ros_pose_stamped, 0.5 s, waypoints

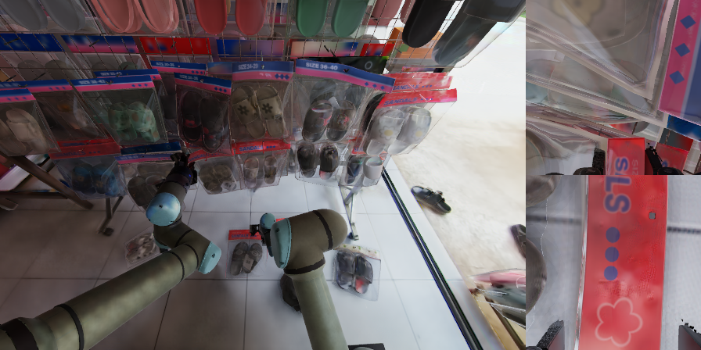R 580 -60 17, 15 5 -99, 99 -1 15, 85. L 682 244 601, 94 7 -35, 30 35 89, 31. Camera 167 -13 1150, 61 -5 -79, -5 -100 2
right_pose: {position: {x: 0.5798, y: -0.0602, z: 0.0173}, orientation: {x: 0.706, y: 0.703, z: 0.074, w: 0.036}}
right_gripper: {position: 0.0852}
left_pose: {position: {x: 0.6821, y: 0.2445, z: 0.6006}, orientation: {x: 0.452, y: 0.685, z: 0.347, w: 0.454}}
left_gripper: {position: 0.0315}

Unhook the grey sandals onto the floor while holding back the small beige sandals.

right_pose: {position: {x: 0.5734, y: -0.0634, z: 0.0560}, orientation: {x: 0.706, y: 0.703, z: 0.074, w: 0.037}}
right_gripper: {position: 0.0849}
left_pose: {position: {x: 0.6822, y: 0.2440, z: 0.6006}, orientation: {x: 0.454, y: 0.683, z: 0.346, w: 0.455}}
left_gripper: {position: 0.0550}
